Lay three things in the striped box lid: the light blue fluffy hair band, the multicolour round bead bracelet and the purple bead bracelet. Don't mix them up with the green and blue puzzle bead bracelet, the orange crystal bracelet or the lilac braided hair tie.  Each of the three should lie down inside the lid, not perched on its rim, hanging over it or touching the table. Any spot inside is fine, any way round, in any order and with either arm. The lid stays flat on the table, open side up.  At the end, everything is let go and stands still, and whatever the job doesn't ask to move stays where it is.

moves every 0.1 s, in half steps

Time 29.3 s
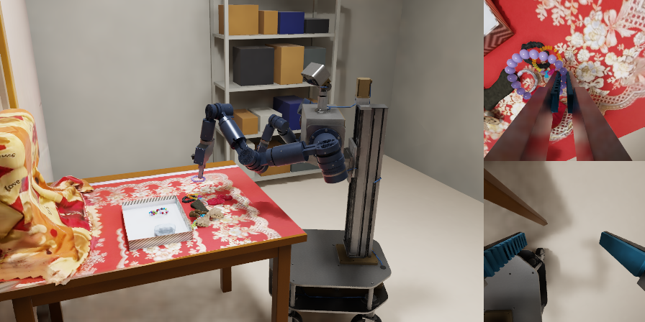C520 R520736863467595503509500600092e582711892 L455691715482598504519499598008e510651671 E528541

hold
hold
hold
L489502486e498500490
L463512447502500501494e493508464
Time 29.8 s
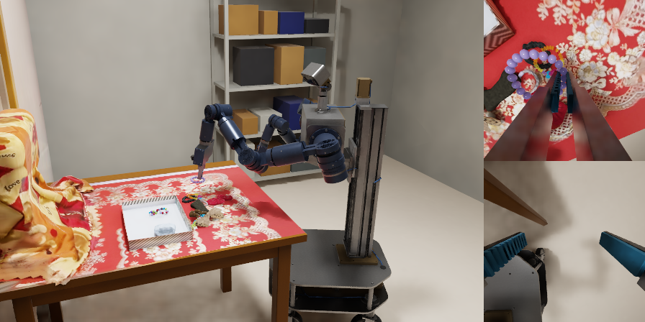C520 R520736863467595503509500600092e582711892 L453692712483598504520499598008e510652668 E528541

L433522398505500504494e488518431
L413528354506498507494e490522407
L408530323505498509494e494522394
L417526307501498512494e502518391
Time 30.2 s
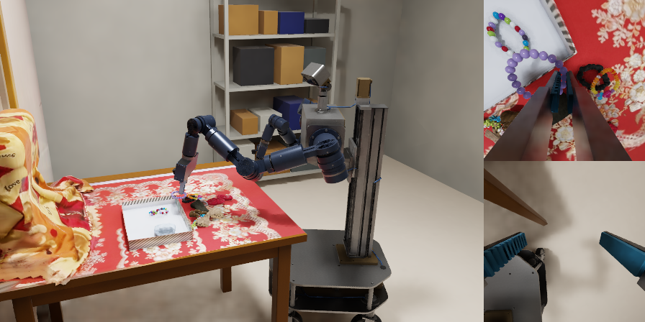C520 R520736863467595503509500600092e582711892 L435697680477597508521497598008e508655650 E528541

L433518311499496513494e510516397
L455510345497496512494e513512420
L476504403498496508494e509510451
L493502462e505504480
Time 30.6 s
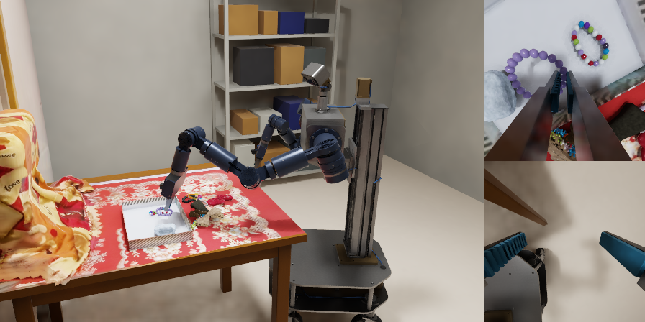C520 R520736862467595502508500600092e582711891 L427700651470595505518500598008e510658635 E528541

L499500493
hold
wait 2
L500512500
L500524500
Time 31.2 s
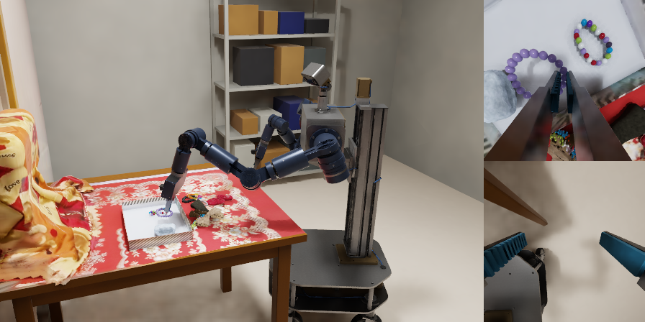C520 R520736862467595502508500600092e582711891 L427702651470595506518500598008e511659634 E528541

L500528500
L500528500
L500528500
L501528498
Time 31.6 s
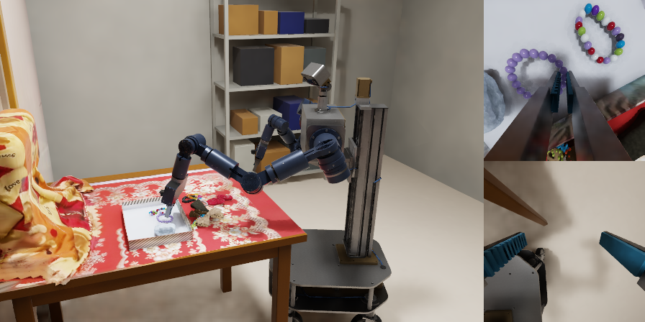C520 R520736862467595502508500600092e582711891 L427708651470595506518500598008e511663633 E528541

L501518498
L500506500500500500522
L500500500500500500522
L500500500500500500510
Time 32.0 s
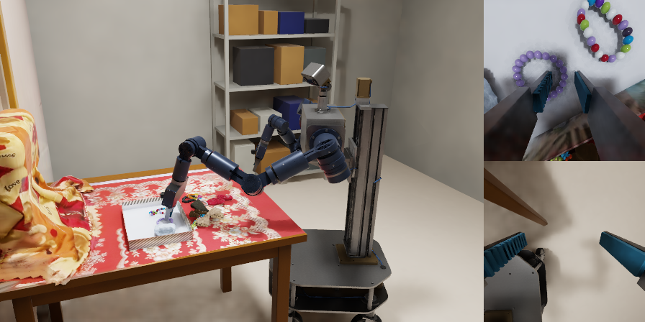C520 R520736862467595502508500600092e582711891 L428709651471595506518500598029e512664633 E528541

hold
hold
hold
L500458500500500500507
L500418500500500500507
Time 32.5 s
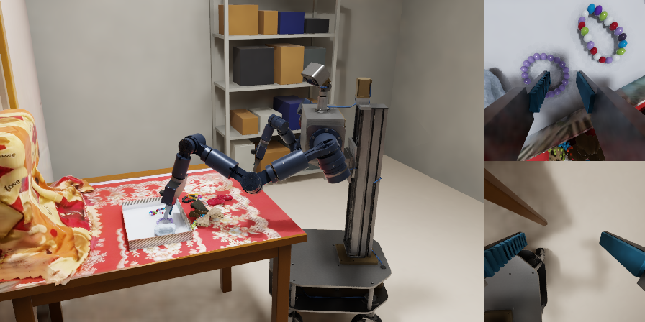C520 R520736862467595502508500600092e582711891 L427703650470595505518500598035e511660633 E528541

L498404499500500500531
L497406501500500500529
L498448499499500502512
L500486500
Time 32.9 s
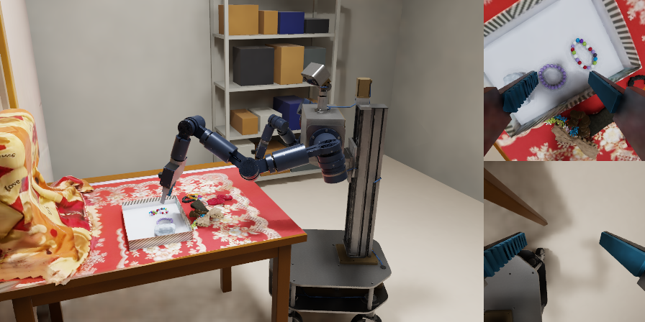C520 R520736862467595502508500600092e582711891 L427688651469595505518500598066e509649635 E528541

hold
hold
hold
hold
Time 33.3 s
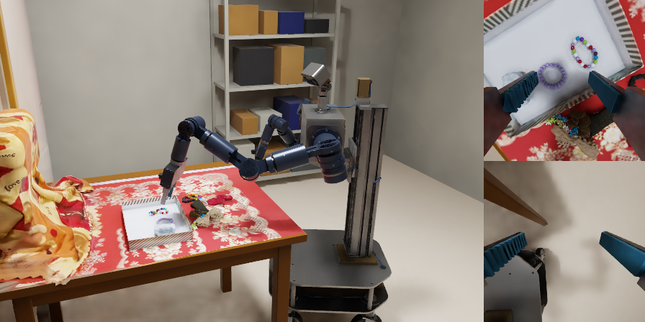C520 R520736862467595502508500600092e582711891 L427689651469595505518500598066e509649635 E528541

hold
hold
hold
hold
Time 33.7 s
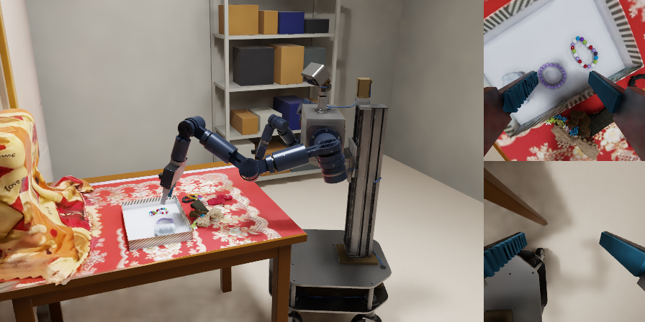C520 R520736862467595502508500600092e582711891 L427689651470595505518500598066e509649635 E528541

hold
hold
hold
hold
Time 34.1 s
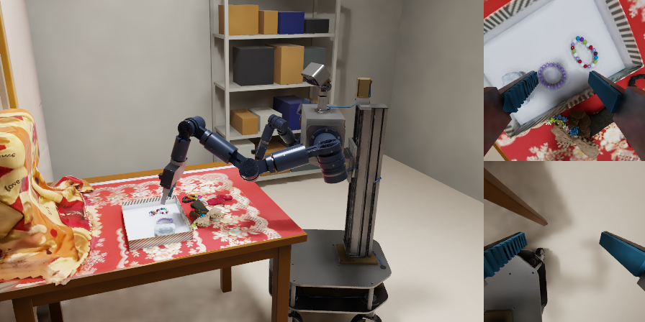C520 R520736862467595502508500600092e582711891 L427689651470595505518500598066e509649635 E528541

done
